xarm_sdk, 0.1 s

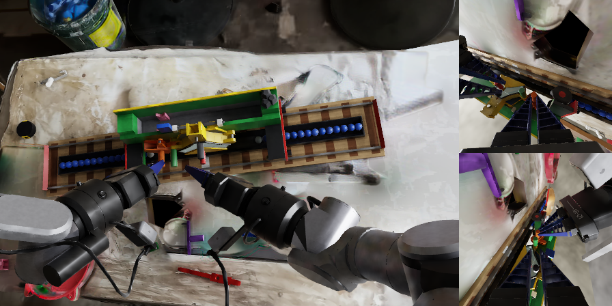R 325 7 73, 41 86 -32, -6 37 93, 19. L 339 78 61, 54 -34 -77, -10 88 -46, 11. Camera 142 -205 855, 26 17 -95, 3 -99 -17
right.set_servo_cartesian([324.5, 7.2, 73.1, 109.0, 11.9, 158.7])
right.set_gripper_position(155)
left.set_servo_cartesian([339.2, 77.7, 61.3, -149.2, 26.6, -158.6])
left.set_gripper_position(92)

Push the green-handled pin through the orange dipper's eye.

right.set_servo_cartesian([324.2, 7.2, 72.9, 109.0, 11.9, 158.8])
right.set_gripper_position(148)
left.set_servo_cartesian([337.8, 83.4, 58.0, -147.2, 25.8, -157.3])
left.set_gripper_position(0)
